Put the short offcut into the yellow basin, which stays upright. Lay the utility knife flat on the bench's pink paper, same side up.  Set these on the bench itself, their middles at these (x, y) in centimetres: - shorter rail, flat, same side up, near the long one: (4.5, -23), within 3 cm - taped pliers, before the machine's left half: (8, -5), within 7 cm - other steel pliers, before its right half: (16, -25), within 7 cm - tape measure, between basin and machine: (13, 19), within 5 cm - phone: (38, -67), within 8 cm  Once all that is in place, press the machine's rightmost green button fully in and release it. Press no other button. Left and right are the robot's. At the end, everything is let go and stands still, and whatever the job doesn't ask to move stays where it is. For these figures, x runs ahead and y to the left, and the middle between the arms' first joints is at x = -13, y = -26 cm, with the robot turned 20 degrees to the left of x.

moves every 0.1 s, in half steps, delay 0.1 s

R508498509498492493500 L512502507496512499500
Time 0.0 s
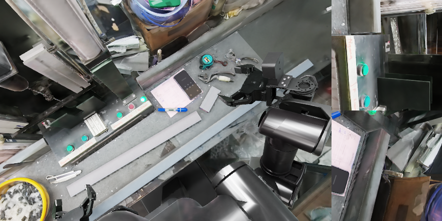C579 R546631305432559544557504582108e589642222 L411662213458529586589499545108e470615095

R517496518495482486500 L526504515491524498500
R536492539490464473462 L550506527482546497463e389492465
R551488553486450462462e607372584 L570510537474564495463e351502469
R559486564486446455469e599348591 L579508544472574501471
R565486566489446452487 L575504546474572505490
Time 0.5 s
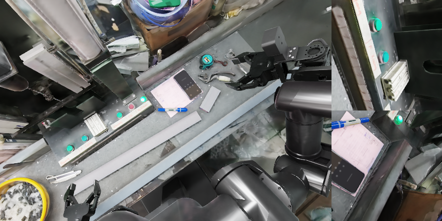C579 R553629314437575520531501595077e601627234 L424666218493544589600498509077e451616093

R564488565493444452500 L574504548474572508500
R564488568500444453500 L573500549476574512500
R563488567505444454500e507380568 L576502549479574514500
R564486565507446453500 L575502550481574518500
R564488565512446454500 L576506549480574520500e359534699
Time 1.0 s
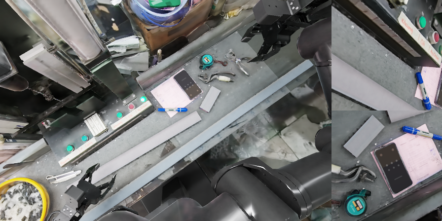C579 R568625331471595496479497598070e609597253 L443669228540565564585499448071e410628112

R562488564515446456500 L580510550479580524500e385526728
R545492546511462471500 L566510542482570524500e414510706
R529494531507476480500 L554508535485560524500e436498679
R515498514503488490500 L530504523492538517500e461490616
R504498505 L509500512498514509500
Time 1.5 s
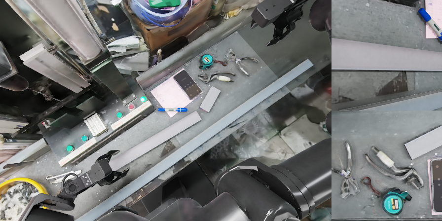C579 R579622342499600501446498584070e605585263 L457671236554578533553499415071e391633147

R503502500
R500500500
hold
hold
R493516492498496503500 L506530505
R489532484494492508500 L510560510
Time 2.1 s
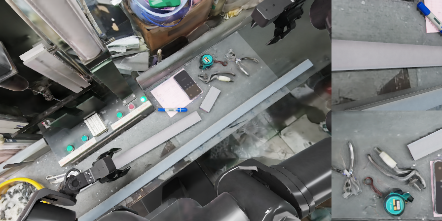C579 R579623343498600501444499583070e605585264 L457672238552579532550501413071e390633153

R481566471488484516510 L523572510
R474592461483480520510 L530566513
R473608453477476520508 L530548510
R470610450477474520500 L524536508
R471612451476474519500 L517524508
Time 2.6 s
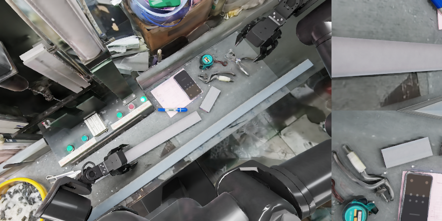C579 R571643333482597485429497570079e603587265 L463686241553579531550500413071e393637155

R471614449474474518500 L514518505
R474612451474476515500 L506510502500498500462
R477608450472476514500 L502504501501498498462
R486582462478482509500 L500500500498500499472
R499560472484488501500 L498500499500500500484
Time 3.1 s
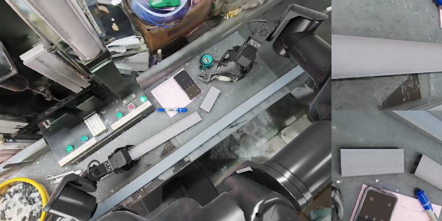C579 R563666323472589463417496555080e595588276 L465688241553579531550500414050e395639156

R502530487493496500500 L497500500500500500484
R502512494 L500500500500500500484
L500488500
L500476500
L500478503
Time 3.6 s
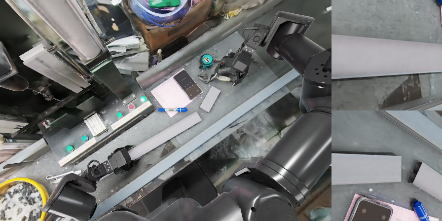C579 R563671321473587458415499552080e590590280 L464687241553579530550499414050e395639156

L502486504
L500496503
L500496503
L500496503
L500496503
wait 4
L517500490500496500490
L533500482500492500490
L546500475500492497490
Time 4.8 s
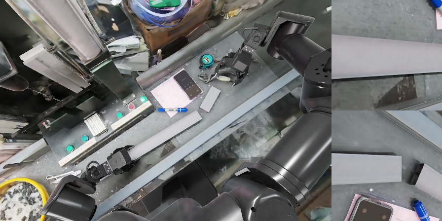C579 R563671321473587458415499552080e590590280 L466685241552579532552500415050e396640156

L545500473500492497490
L539504474500494500490
L538506476500494500490
L525514483
L513522490
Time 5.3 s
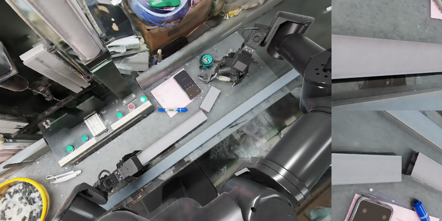C579 R563671321473587458415499552080e590590280 L475686236550579536558501418050e402645154

L500518497497500500514
L499512494497500500509
L500504497499500502506
L499506494
L500506493
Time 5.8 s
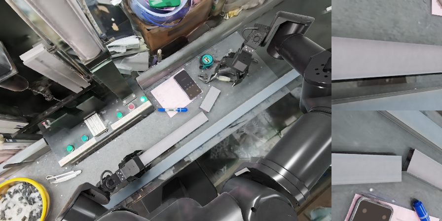C579 R563671321473587458415499552080e590590280 L476687236550579536558501418058e403645154

L502506494
L502506494
L501506496
L501504496
L501504496
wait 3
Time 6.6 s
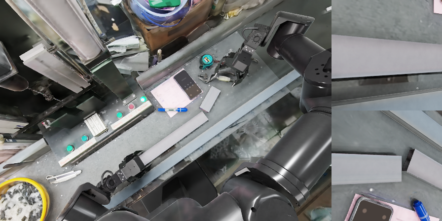C579 R563671321473587458415499552080e590590280 L476688235550579536558500418057e403646154

hold
R488524486 L498486499
R473548473500498500500 L498470499
R475560464 L494436505
R479560464 L484410511
R487548470 L449406512507498500521
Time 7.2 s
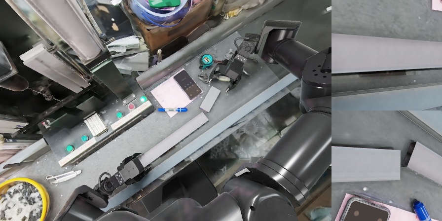C579 R558680317472587459415498552080e590591280 L475681233550580533557497418057e402645155

R491536476 L417414508507498500521
R495526484 L391424506506496502515
R497520488 L389424505506496502500
R498510493498500499460 L386428502506496502500
R500504497498500499460 L386428502508498503500e448420439
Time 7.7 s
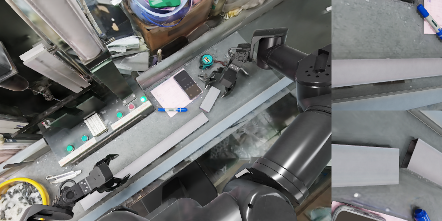C579 R556688312473587458415498552071e589592281 L453661231552579533556497417078e391634149

R500502497498498499462 L408444504505496504500e459430452
R500502497500498500481 L427458508506494505500
R501502496500500500484 L464474508
R502502497500500500484 L484490505
R501490498498500499484 L496494505
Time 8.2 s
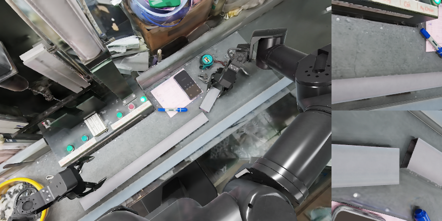C579 R556688312473587458415498552049e590592280 L440653230550579535558499418078e385623140

R501480498 L496494505
R497454500 L495494506
R496436502 L495494506
R494444505 L496496505e489486504
R491460506 L498498503e489484504
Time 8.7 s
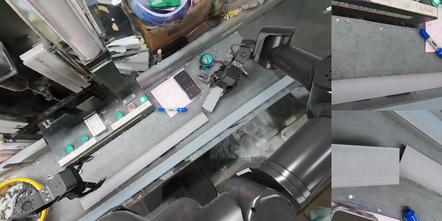C579 R557679311474587457414500552049e594590276 L440653231550579536558500418078e385623140

R495480504
R496492502
hold
hold
hold
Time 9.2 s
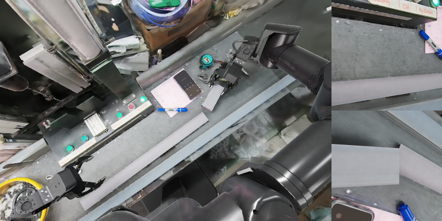C579 R556676312474587458415499552049e596589274 L439653231550579536558500418078e384621140

hold
hold
hold
hold
R483496490
R465496477499504502490
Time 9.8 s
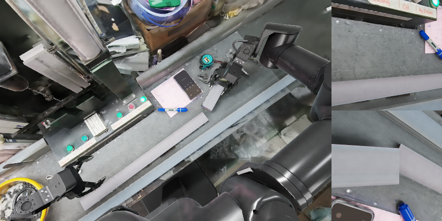C579 R556676312474587458415499552049e597589274 L439653231550579536558500418078e384621140

R430492453498508503490
R405488434498510503490
R387484424498510506490
R387484424498510506490
R388484422496510505490
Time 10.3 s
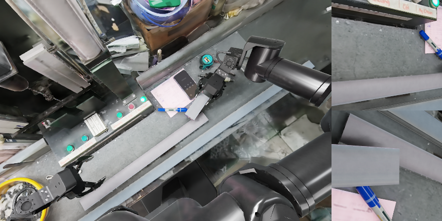C579 R536674298468585459420499560049e602589267 L439653231550579536558500418078e384621140

R388484422496510505490
R390486420496512505490
R388486419498510503490
R389486418496510502490
R389486418495510504490
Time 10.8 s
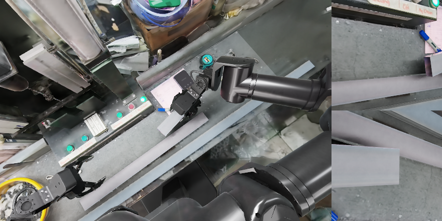C579 R507670280460583461429499570049e600588269 L439653231550579536558500418078e384621140

R392488417496508505490
R394488418498508503490
R394486418498508503490
R392486420498508503490
R394488418496508502490
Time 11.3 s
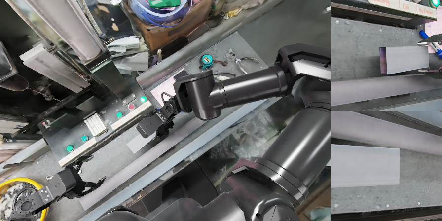C579 R479667261453580464438498578049e583586285 L439653231550579536558500418078e384621140

R395490420498508503490
R421492439498506503490
R448496459
R475500484
R490500493
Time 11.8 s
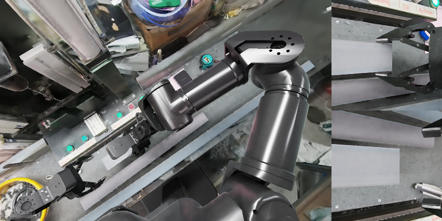C579 R460665247449579465442499582049e560586296 L439653231550579536558500418078e384621140

hold
hold
hold
L508514503
L516528509
L524538511
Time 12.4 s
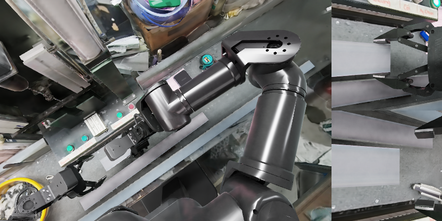C579 R459665246449579465442499582049e558587297 L440655232549579536558501419078e385622141

L528542513
L528540513
L526534512
L515518506498500499460
L506506502498500499460e494496511
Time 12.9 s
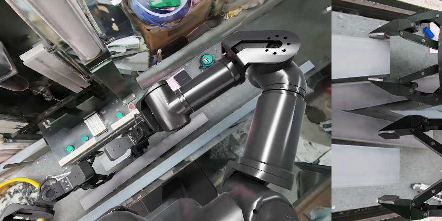C579 R459665246449579465442499582049e558587297 L445663235550579536558500419073e386626144

L502500501500500500465e492490507
L500500500499500502484
L501500498500500500484
L501500498500500500484
hold
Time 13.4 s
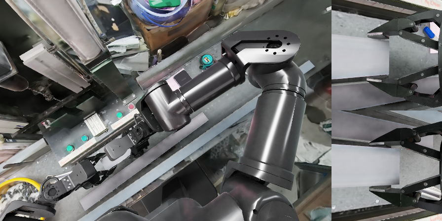C579 R459665246449579465442499582049e558587297 L445664235550579536558500419050e386626145

hold
hold
hold
R502500501500502500526
R502500501500502500526
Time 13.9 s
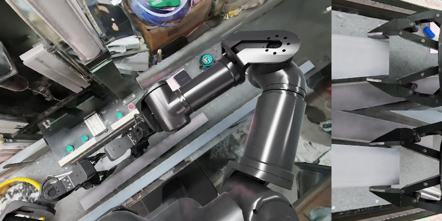C579 R459665246449579465443499582052e558587297 L445664235550579536558500419050e386626144

R500500500500502500521
R501500498500500500506
R508490503 L481498488
R516478509 L462498477
R531458525 L425496457500494500490
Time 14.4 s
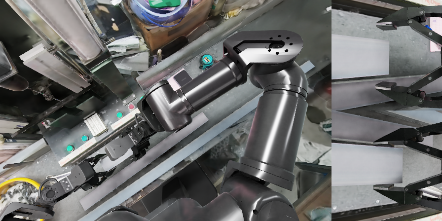C579 R461663247449579465443499582073e563586295 L443663233550579536558500418050e384616140

R545444536501504498500 L399490445501490498490
R564458558504510498506 L374488439500484500490
R577478570505514496506 L369486435500482500490
R593500579506518492505 L355488427498480499490e525226516
R599510581506520492500 L334486419500474500490e547312500
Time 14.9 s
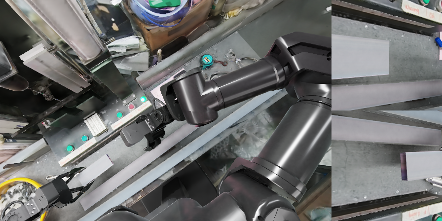C579 R476656258450581470448500585078e582583286 L424660221551575541562500422050e380577127

R604514582506522492500 L328492417502472501490e546394485
R604514582504522491500 L351500422500476500490
R602512581504522491500 L370506431501480498490
R602514584504522491500 L369508432501482498490
R602516581503522490500 L370514433502482497490
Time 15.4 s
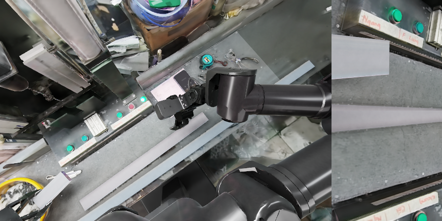C579 R502659279453586482462499593079e604588264 L388658203545573551576500435050e387555124

R604516582503522490500 L372518435504482498490
R604514582504520491500 L373524433503482500490
R605514583504520491500 L373528433503482500490
R605516583503522490500 L389538442503484500490
R605516583501522488500 L404546448503486500490
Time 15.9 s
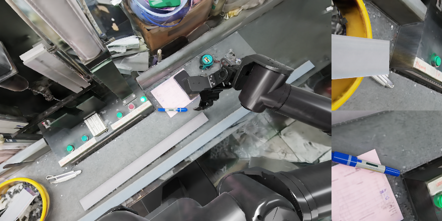C579 R528663299459591492478499598079e612589249 L358663187539570560584499446050e385567121

R604514582501520488500 L446556472502492501490
R605514583503520490500 L477564488
R606516582503520490500 L496550499
R608516580501520488500 L496536502
R603516579500520490500 L494516501502500501520
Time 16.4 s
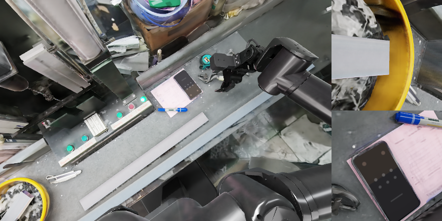C579 R555666320467595499495499600079e612589248 L349676182536570562587500450050e382582121

R600514580500520490500 L497504500500500500520
R576510562502514491500 L497500500500500500516
R551506543502508494500 L497498500500500500505
R523504520
R508502506
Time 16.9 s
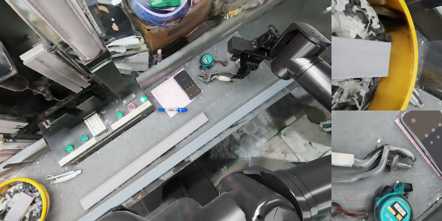C579 R574669334474597503507499600079e610589254 L349677182536570562587500450068e382584121

hold
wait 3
R486530499 L498484496
R474560495 L496468492
R473570493 L493434482
R482566494 L492412477
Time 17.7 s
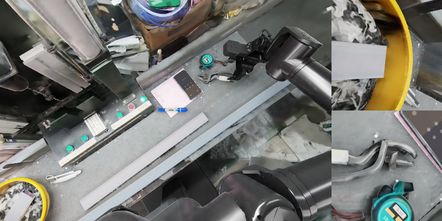C579 R571676335474597504508498600079e609589256 L348672181536569562587500450068e382579121

R490554497 L512418501492514507494
R492544497 L539438529486528512494
R494532498 L569462571481544518495
R495524496 L584484592475552524500
R500514497498500499460 L597506607478556526500
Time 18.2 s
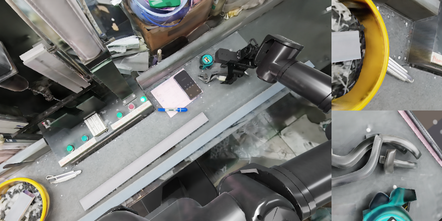C579 R568687335474597504507498600079e606590262 L355658186540581543574500432063e384564124

R501506498498500499460 L596520606481558528500
R501502498499500502462 L595540600484556528500e467526551
R501502498499500502481 L593552596488552526500e460546560
R501502498500500500483 L573546569491540518500
R501502498498500499483 L557534547494528511500
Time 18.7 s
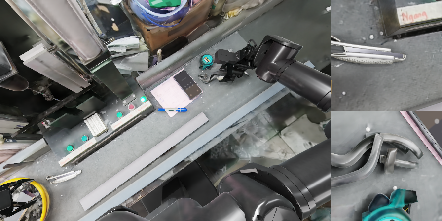C579 R568688335474596503507498600049e605590262 L375666210529595512535501406062e379565134

R501490498498500499483 L527518520498514506500
R501480498 L514508505
R498454503
R495432506
R494438511
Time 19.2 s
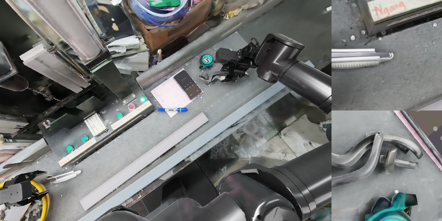C579 R569683333476597501507501600049e607590260 L380670214526596508527500404062e376567141

R496456509
R498478506
R498490506
R496494505
R496494505
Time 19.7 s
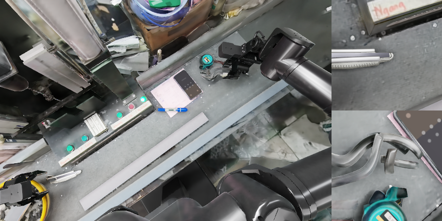C579 R568676334475597502507500600049e608589258 L380670214526596508527500404062e376567141

R496494505
R499496504
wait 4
R485500484
R468500469502496501490
R438500439502490501490
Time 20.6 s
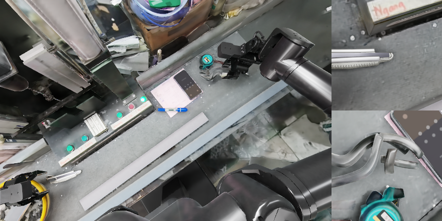C579 R566676333474597503507499600049e609590257 L380670214526596508527500404062e376567141

R418502416500486500490
R402502400497482500490
R405502400500484500490
R404504398500484500490
R402504397497484500490
